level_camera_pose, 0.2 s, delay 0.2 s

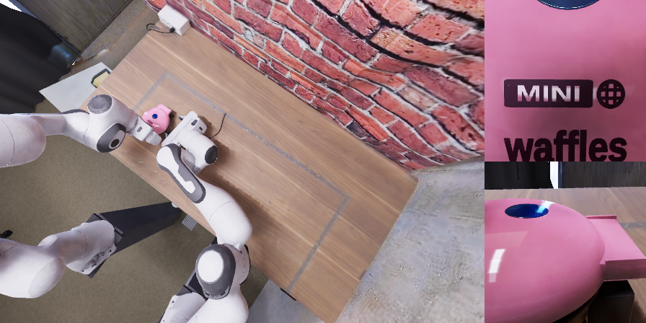R -306 859 284, -68 47 56, 64 1 77, 77. L -424 845 249, 1 100 -2, 82 -2 -57, 78. Camera 899, 0 99 14, 100 0 0
R424715321432547556564501577077 L394711312501600498582498443078

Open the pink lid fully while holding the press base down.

R424715321432547556564501577078 L394712313499600500582500443078
